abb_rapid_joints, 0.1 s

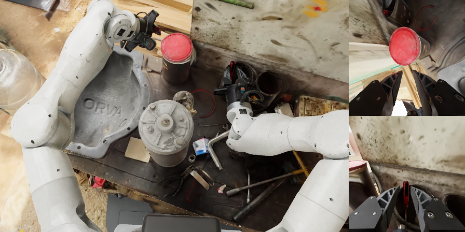R joints 18 -61 -64 -106 111 -48 -50, 567 -160 163, 96 6 -26, 7 -100 0, 27. L joints 3 -62 -9 -54 6 -21 -61, 646 114 235, 37 -38 -85, -59 60 -53, 25. Camera 94 14 1060, 32 2 -95, 6 -100 0
T_ROB_R: MoveAbsJ [17.7,-61.3,-63.8,-106.1,111.4,-48.3,-50.0], vmax, fine, tool0;
T_ROB_R: g_MoveTo 26.7;
T_ROB_L: MoveAbsJ [2.8,-61.9,-9.0,-54.0,6.2,-20.9,-61.4], vmax, fine, tool0;
T_ROB_L: g_MoveTo 24.5;

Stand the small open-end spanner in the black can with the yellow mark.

T_ROB_R: MoveAbsJ [18.4,-56.9,-61.4,-109.8,106.3,-45.3,-53.5], vmax, fine, tool0;
T_ROB_R: g_MoveTo 26.2;
T_ROB_L: g_MoveTo 26.0;
